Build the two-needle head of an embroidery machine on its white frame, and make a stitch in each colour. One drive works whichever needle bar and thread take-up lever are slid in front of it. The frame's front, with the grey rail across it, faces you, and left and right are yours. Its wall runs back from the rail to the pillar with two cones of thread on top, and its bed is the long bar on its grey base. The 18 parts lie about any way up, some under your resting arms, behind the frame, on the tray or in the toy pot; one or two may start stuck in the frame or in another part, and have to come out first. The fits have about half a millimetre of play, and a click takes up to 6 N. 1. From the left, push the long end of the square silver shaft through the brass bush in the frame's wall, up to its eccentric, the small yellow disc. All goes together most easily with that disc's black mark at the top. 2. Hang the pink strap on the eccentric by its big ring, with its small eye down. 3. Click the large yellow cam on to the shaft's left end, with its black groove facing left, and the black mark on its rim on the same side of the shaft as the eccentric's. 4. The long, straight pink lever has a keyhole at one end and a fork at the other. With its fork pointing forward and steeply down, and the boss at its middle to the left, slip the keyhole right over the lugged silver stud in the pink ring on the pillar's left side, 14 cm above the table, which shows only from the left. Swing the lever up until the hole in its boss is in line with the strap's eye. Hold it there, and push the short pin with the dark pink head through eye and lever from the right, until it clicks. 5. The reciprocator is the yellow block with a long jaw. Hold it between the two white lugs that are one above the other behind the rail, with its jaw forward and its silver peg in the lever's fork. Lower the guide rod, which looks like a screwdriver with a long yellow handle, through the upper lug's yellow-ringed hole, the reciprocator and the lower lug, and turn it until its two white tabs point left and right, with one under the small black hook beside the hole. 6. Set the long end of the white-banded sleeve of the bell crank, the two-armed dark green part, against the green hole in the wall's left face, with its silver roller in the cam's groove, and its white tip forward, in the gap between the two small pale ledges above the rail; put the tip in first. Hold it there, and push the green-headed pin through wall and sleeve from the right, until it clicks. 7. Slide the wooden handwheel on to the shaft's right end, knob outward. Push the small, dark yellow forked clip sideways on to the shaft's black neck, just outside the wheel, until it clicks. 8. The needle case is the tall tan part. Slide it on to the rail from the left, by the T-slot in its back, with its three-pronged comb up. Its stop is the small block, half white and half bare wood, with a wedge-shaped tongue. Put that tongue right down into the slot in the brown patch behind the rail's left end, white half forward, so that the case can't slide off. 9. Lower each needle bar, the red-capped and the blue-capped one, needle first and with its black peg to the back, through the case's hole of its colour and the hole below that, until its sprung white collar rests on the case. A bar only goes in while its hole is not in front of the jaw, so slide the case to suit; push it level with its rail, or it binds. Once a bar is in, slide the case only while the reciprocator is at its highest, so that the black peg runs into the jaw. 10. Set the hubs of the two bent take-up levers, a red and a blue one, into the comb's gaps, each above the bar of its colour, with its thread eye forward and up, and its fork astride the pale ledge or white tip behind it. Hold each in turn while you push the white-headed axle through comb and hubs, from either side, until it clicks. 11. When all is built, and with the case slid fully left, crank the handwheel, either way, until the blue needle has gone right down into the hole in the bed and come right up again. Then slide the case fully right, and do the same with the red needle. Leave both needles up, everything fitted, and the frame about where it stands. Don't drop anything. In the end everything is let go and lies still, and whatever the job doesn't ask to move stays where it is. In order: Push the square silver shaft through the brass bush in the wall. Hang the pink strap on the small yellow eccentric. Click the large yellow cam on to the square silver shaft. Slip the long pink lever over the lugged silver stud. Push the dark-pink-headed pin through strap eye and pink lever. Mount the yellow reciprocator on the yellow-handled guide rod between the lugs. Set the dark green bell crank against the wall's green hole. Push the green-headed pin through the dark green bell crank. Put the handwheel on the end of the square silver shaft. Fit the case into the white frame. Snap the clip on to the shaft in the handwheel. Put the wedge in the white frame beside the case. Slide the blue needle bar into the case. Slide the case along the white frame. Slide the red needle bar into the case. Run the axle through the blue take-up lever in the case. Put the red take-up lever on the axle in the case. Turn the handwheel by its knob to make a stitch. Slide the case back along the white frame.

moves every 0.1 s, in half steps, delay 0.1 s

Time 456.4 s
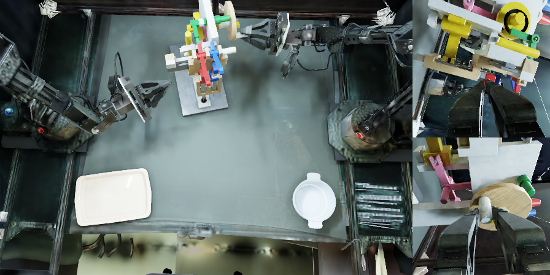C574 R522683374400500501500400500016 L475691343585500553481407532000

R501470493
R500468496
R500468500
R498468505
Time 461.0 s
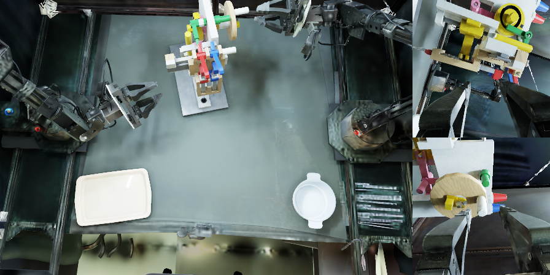C574 R531668377400500494500400498036 L467691338585501553481407532036

R538504534497512499500
R538504534496512500500
R538504534496510500500
R532504535496512500500
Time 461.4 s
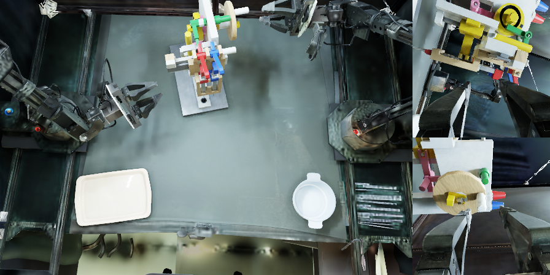C574 R534667377400500494500400498036 L467691338585501553481407532036

R525504534496512500500
R522502533496512500500
R520502533497512499500
R520502534498512501500
R520504534496512500500
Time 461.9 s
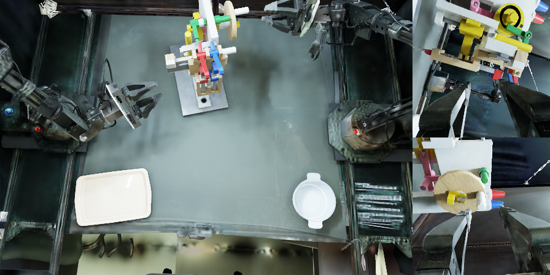C574 R535667378400500495500400497036 L467691338585501553481407532036

R516504530496510500500
R508504516
R503504510
R501504506
